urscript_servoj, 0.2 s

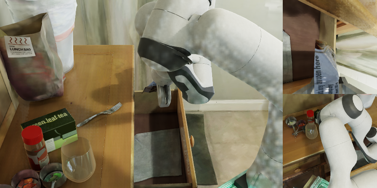R joints 57 57 -56 -140 -31 211 42, 526 -4 -23, 53 -26 -81, 71 -39 59, 13. Camera -307 657 757, 65 -45 -61, -57 -82 0
servoj([0.9916, 0.9954, -0.9726, -2.4433, -0.5398, 3.6757, 0.7342])
rq_move(214)

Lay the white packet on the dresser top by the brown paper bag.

servoj([1.1408, 0.7409, -1.1799, -2.5985, -0.7046, 3.6362, 0.6068])
rq_move(221)
